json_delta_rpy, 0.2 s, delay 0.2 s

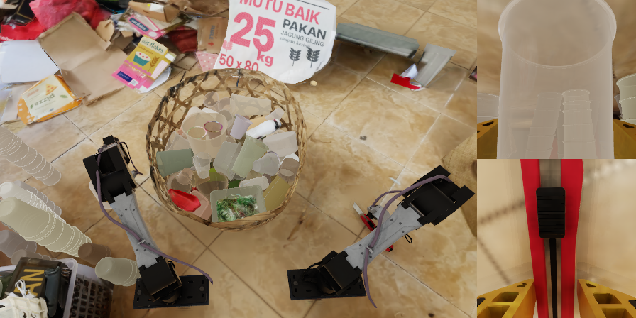R 174 -502 24, 3 4 -100, 42 -91 -2, 29. L 397 540 95, -22 62 -75, -95 -30 3, 76. Camera -144 14 1089, 54 -1 -84, -5 -100 -3

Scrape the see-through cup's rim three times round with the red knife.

{"right": {"grip": 0.28}, "left": {"position": {"x": 0.0, "y": 0.0, "z": 0.5}, "grip": 0.78}}
